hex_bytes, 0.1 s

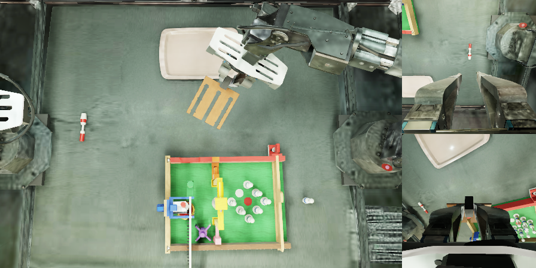R 66 642 236, -27 96 -3, 88 24 -41, 14. L -299 520 115, 1 100 1, -100 1 0, 20. Camera 858, 2 98 18, 100 -2 0

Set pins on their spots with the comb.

8637CF8278227F28F3FFF80080080080080080098C
